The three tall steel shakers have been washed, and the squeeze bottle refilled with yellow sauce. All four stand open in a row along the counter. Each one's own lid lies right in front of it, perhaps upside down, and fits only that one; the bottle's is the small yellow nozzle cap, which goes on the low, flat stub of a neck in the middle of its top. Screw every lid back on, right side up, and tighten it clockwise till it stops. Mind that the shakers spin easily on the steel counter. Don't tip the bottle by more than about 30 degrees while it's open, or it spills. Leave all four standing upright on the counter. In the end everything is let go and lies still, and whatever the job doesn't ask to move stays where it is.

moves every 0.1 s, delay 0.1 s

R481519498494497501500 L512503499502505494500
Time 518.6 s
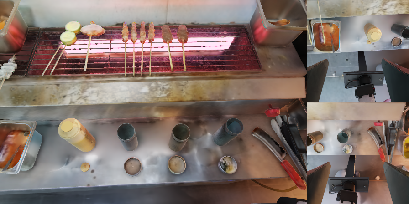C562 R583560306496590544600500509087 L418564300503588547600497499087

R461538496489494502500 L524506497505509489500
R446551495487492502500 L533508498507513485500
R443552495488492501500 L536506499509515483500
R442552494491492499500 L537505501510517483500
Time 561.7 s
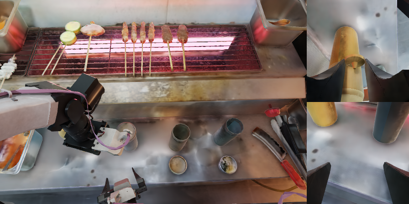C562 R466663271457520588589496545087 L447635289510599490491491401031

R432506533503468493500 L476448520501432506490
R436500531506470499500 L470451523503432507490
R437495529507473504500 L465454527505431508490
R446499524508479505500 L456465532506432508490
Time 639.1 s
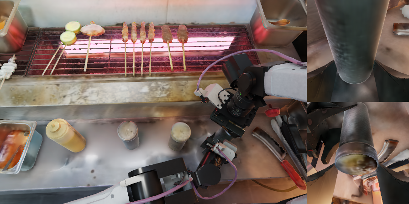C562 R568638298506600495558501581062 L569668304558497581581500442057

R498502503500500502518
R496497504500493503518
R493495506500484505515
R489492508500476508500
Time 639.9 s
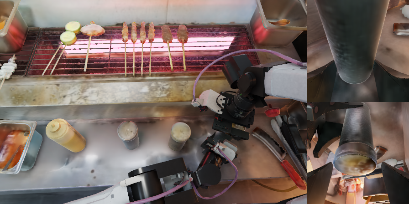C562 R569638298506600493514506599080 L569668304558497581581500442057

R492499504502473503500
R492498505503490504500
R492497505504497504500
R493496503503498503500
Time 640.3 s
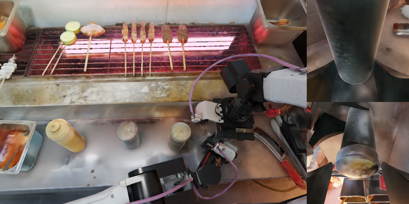C562 R569639299506600495501505600080 L569668304558497581581500442057

R493496501502498503500
R493496501502498503500
R493496501502498503500
R493496501502498503500
R494496501502498503500
R496497501502499503500
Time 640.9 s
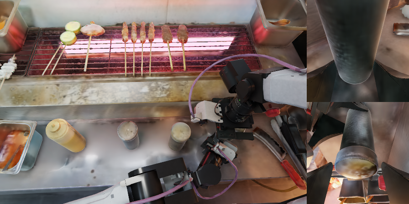C562 R568639299505600496501504600080 L569668304558497581581500442057

R497498501
hold
hold
hold
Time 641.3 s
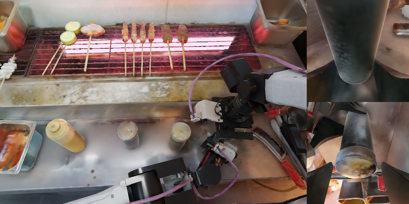C562 R567638299503600497500503600080 L569668304558497581581500442057

hold
R501500500500500500470
R501500500500500500470
R500500500500500500483
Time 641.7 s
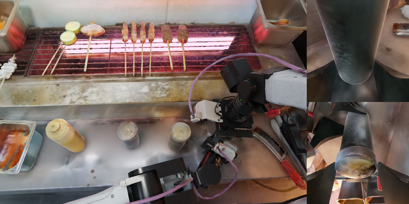C562 R567638299503600497500503600061 L569668304558497581581500442057

R501500500500500500489
R501500500500500499489
R501500500500500499489
R501501500500502499490
R501502500500504499490
R501502501500510500490
R501503500500515500490
R501503501499517500490
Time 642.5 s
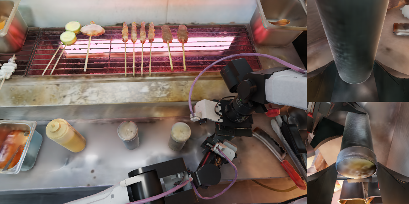C562 R567638299503600497504503600061 L569668304558497581581500442057

R500503501499518500490
R500503501499514500490
R500503502499511500490
R500503502498508500490
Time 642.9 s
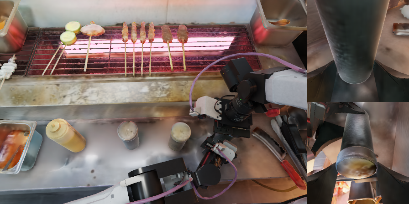C562 R567638298503600498515502599061 L569668304558497581581500442057

R500503502498506500490
R500503503498505500490
R500503503499505500490
R500503502499504500490
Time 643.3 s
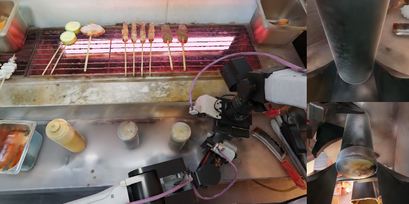C562 R567638299503600497519503598061 L569668304558497581581499442057

R500503501
R500503501
R500503501
R500503501
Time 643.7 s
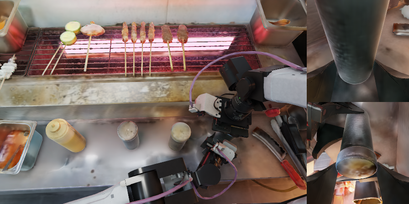C562 R566638299503600497520503598061 L569668304558497581581499442057

R500503501499505500490
R500503501499511500490
R500503501499518501490
R501503500499523501490
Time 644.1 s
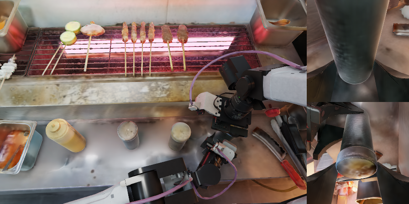C562 R566638299503600496528503596061 L568668304558497581581499442057

R501503500499527501490
R500503500499529501490
R500503500500522500490
R500503500500514500490
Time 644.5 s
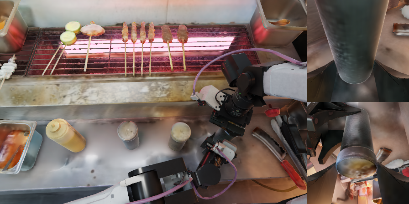C562 R566638299502600495545503589061 L569668304558497581581499442057

R500500500500500500490
hold
hold
hold
R500498501501500500520 L499499501500499500516
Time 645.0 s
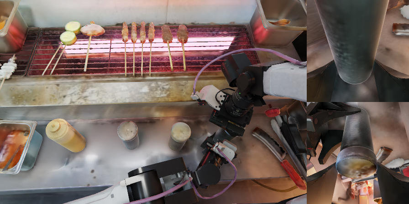C562 R566638299502600495545503589063 L569668304559497581581499441058

R499496503502500500520 L500497501500499500516
R499491504503500501515 L498495498500499499528
R499485507503500501500 L497493494500499498516
R499473506504499501500 L487497484499499499509
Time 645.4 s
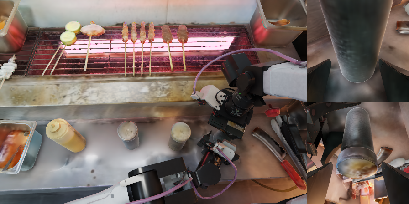C562 R566638299502600495546504589080 L566670304556499583583502444087

R498462508504499501500 L481497474499500499500
R499457504505499501500 L482490466
R499457501506499501500 L484484463498501499500
R499469498504499501500 L493479472498501498500
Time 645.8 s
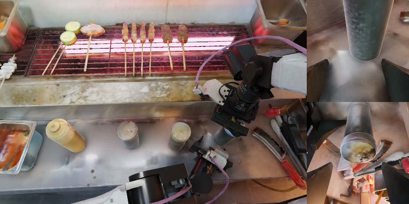C562 R566628298502600494546505588080 L558670296555501583583503445087

R499480500503499501500 L501474482498502496500
R499490501 L508474491499502493500
R499493501 L513475496499502492500
R499493502 L513478496499502492500
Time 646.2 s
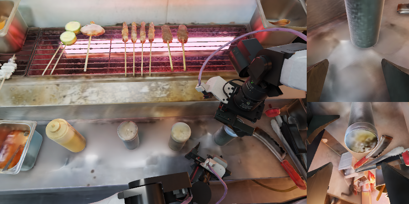C562 R566625297502600494547505588080 L556669292555503583583506445087

R499493502 L513479496499502492500
R499493502 L513479496499502492500
R499493502 L513479495499502492500
R499494502 L513479495499502492500
R500496501 L513479495499502492500
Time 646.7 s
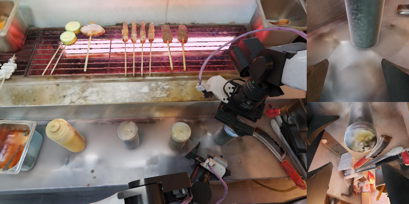C562 R566624297502600496547503588080 L556668292555502583583505445087

R500498501 L511482496499502493500
L507489497499502495500
L503496498
hold
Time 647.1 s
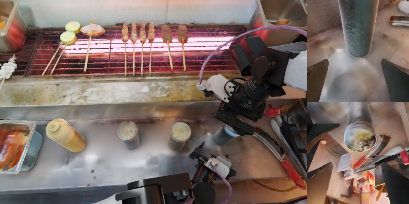C562 R566623298502600496547503588080 L559664292556500583583500444087

hold
hold
hold
hold
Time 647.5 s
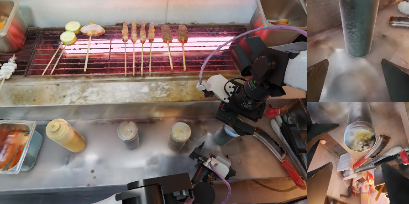C562 R566623298502600496546503589080 L559664291556500583583499444087

hold
hold
hold
hold
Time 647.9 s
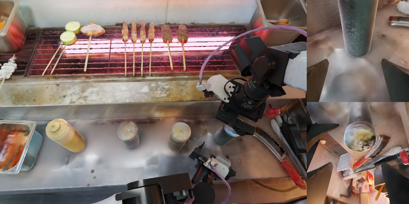C562 R566623298502600496546503589080 L559664291556500583583499444087

hold
hold
hold
hold
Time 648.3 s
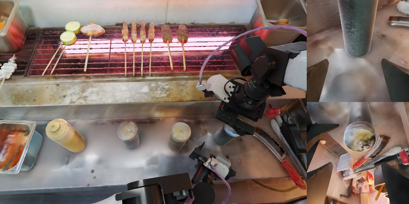C562 R566623298502600496546503589080 L559664291556500583583499444087

hold
hold
hold
hold
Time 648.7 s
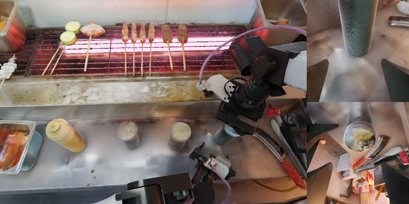C562 R566623298502600496546503589080 L559664291556500583583499444087

done
